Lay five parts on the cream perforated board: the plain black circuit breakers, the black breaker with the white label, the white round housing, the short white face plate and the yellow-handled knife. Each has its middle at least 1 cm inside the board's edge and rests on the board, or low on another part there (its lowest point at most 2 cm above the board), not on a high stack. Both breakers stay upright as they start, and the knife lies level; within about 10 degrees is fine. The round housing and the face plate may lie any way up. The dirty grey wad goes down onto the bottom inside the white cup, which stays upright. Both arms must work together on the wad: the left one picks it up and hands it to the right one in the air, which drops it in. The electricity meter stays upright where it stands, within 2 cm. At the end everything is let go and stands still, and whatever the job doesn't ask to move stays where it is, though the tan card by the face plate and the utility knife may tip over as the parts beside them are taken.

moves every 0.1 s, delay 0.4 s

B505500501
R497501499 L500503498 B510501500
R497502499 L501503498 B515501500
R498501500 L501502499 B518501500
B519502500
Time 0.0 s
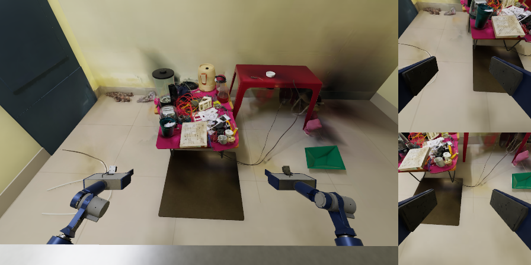C545 R593684360497567575600505500086e599636231 L405685363501566575600499500086e398636234 E500545

R498501500 B519502500
B519502500
B519502500
B519502500
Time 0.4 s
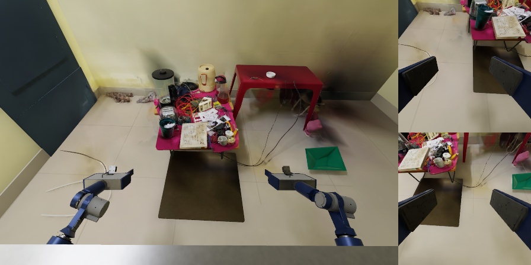C545 R590687366497567574600505500086e595639236 L401688367501566575600499500086e395639238 E500545

B519502500
B519502500
B519502500
B519502500
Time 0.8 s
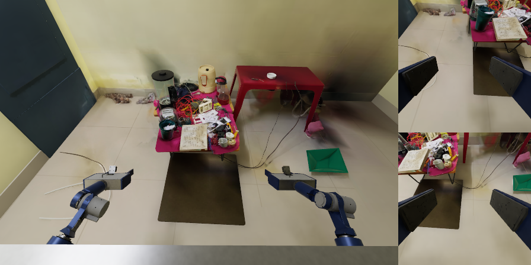C545 R592680366497567575600505500086e598631237 L404681368501566575600499500086e398632239 E500545

B520502500
B520502500
B520502500
B519502500
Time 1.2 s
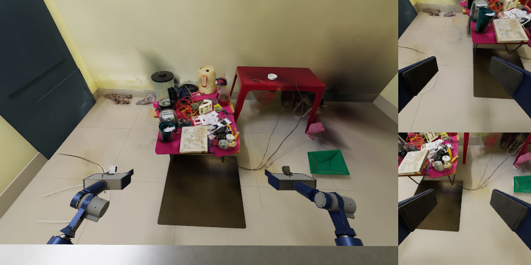C544 R589683364497567575600505499086e594634235 L401683367501566575600499499086e394634238 E500545

B519502500
B519502500
B519502500
B519502500
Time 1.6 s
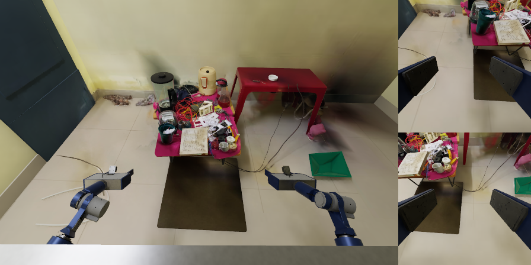C545 R593685367497567575600505500086e598636238 L405685370501566575600499500086e398636241 E500545

B519502500
B519502500
B519502500
B519502500
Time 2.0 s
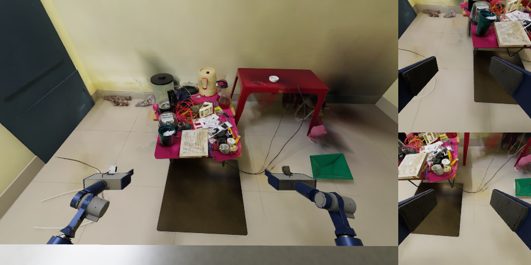C545 R593686366496567574600505501086e600637236 L405687366500566575600499501086e400637237 E500545

B519502500
B519502500
B519502500
B519501500
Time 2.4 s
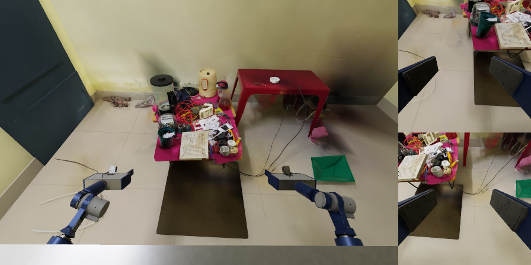C545 R593681369497567574600505500086e599632240 L405681371501566575600499500086e399632242 E500545

B519501500
B519502500
B519502500
B519502500
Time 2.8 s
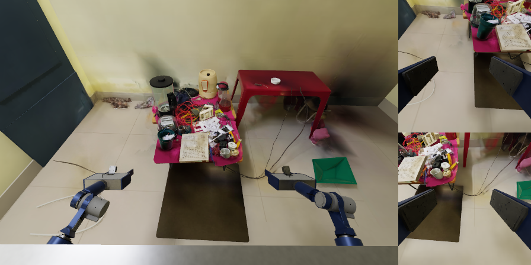C545 R589685368496567574600505501086e596636239 L401685369500566575600499501086e396636240 E500545

B519502500
B519502500
B519502500
B520502500
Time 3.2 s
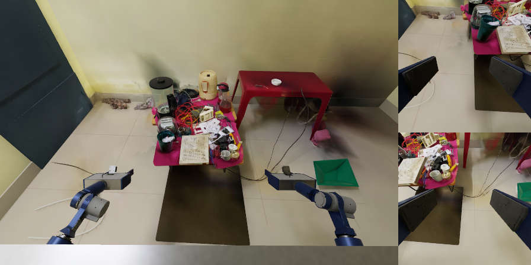C544 R594682365496567574600505501086e600634236 L405683366500566575600499501086e400634237 E500545

B520502500
B520502500
B519502500
B519502500
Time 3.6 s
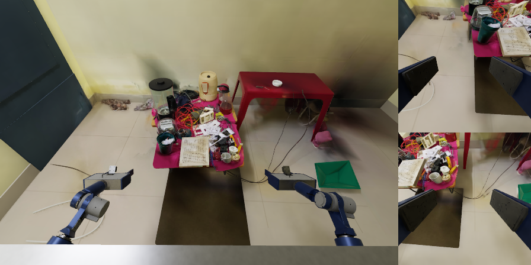C544 R596683368496567574600505501086e602635239 L407684369500566575600499501086e402635240 E500545

B519502500
B519502500
B519502500
B519502500
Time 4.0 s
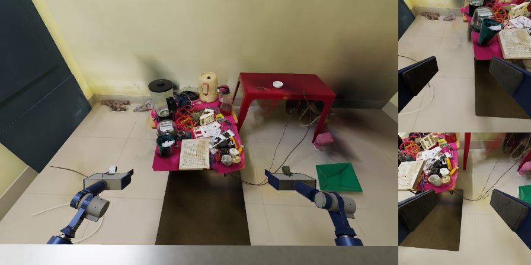C544 R595684368496567574600505501086e602635239 L407684369500566575600499501086e402635239 E500545

B519502500
B519502500
B519502500
B519502500
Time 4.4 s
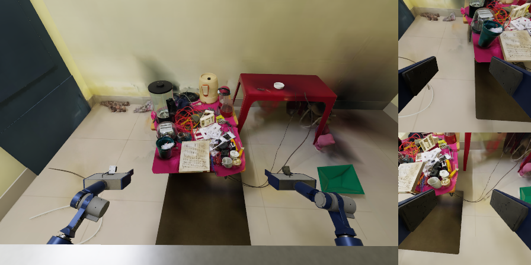C545 R591684367497567575600505500086e596635237 L403685369501566575600499499086e396636240 E500545

B519502500
B519502500
B519502500
B519502500
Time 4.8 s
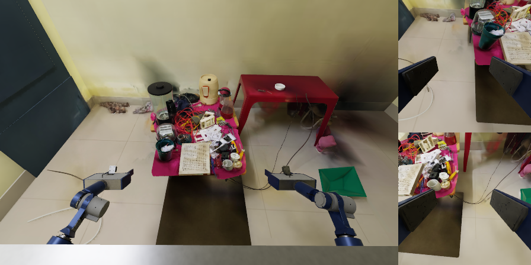C545 R593684367496567574600505501086e599635238 L405685368500566575600499500086e399636239 E500545

B519502500
B519502500
B519502500
B519502500
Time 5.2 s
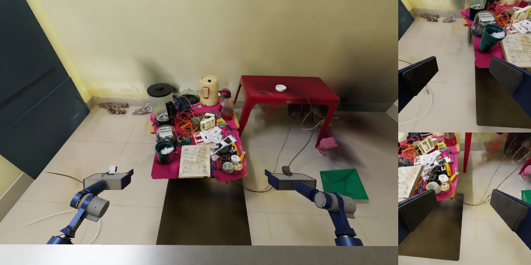C545 R591683365496567574600505501086e599635236 L403684365500566575600499501086e398635236 E500545

B519502500
B519502500
B519501500
B520501500
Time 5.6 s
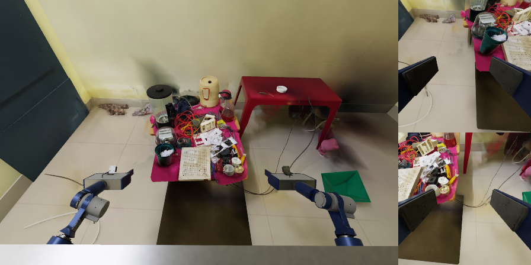C545 R594684371496567574600505500086e600636242 L406685373500566575600499500086e400636243 E500545

B520502500
B520502500
B519502500
B519502500
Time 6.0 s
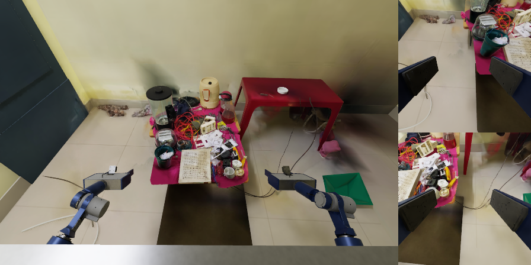C544 R590685369496567574600505501086e597636240 L402686370500566575600499501086e397636241 E500545

B519502500
B519502500
B519502500
B519502500
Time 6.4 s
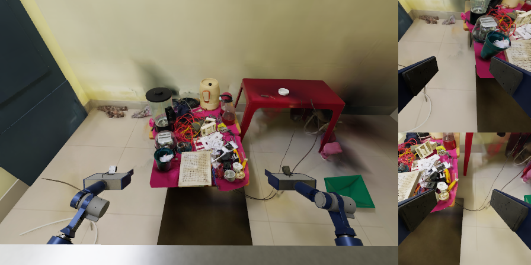C545 R592685368496567574600505501086e599637238 L404686368500566575600499501086e399637238 E500545

B519502500
B519502500
B519502500
B519502500
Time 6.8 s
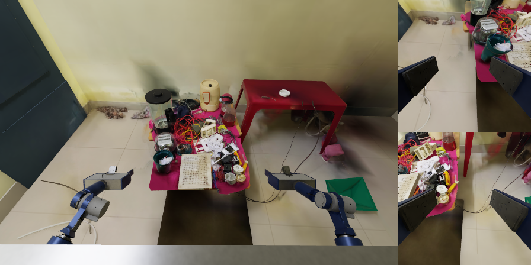C545 R592687368496567574600505502086e600638239 L404687367500566575600499501086e400638238 E500545

B519502500
B519502500
B519502500
B519502500
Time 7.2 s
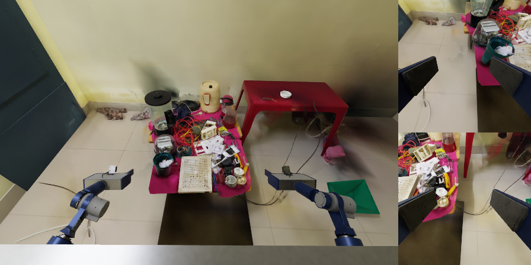C545 R593687368496567574600505501086e600638239 L405688368500566575600499501086e400638239 E500545

B519502500
B519502500
B519502500
B519502500
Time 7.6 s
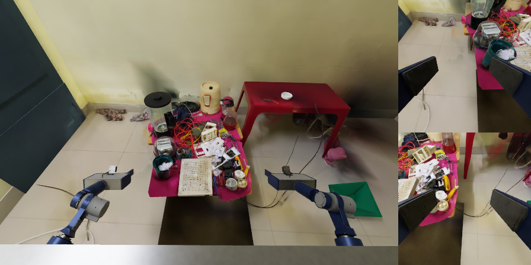C545 R594687362496567574600505500086e600639232 L406688363500566575600499500086e400639234 E500545

B519502500
B519502500
B520502500
B520502500
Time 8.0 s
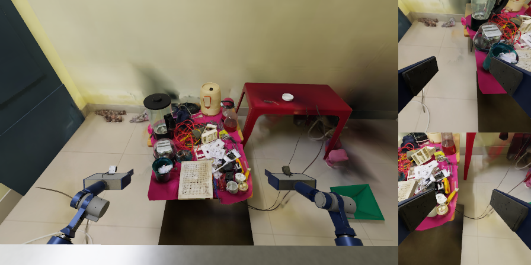C544 R592683367497567575600505500086e596634238 L403683370501566575600499499086e396634241 E500545

B520502500
B519502500
B519502500
B519502500
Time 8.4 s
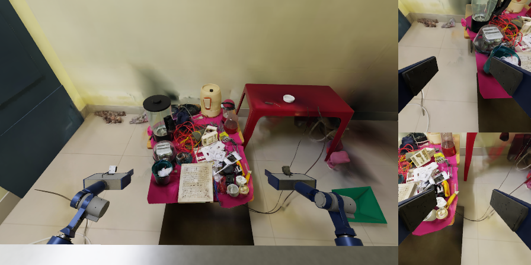C545 R592683367496567574600505501086e599635237 L404684366500566575600499501086e399635237 E500545

B519502500
B519502500
B519502500
B519502500
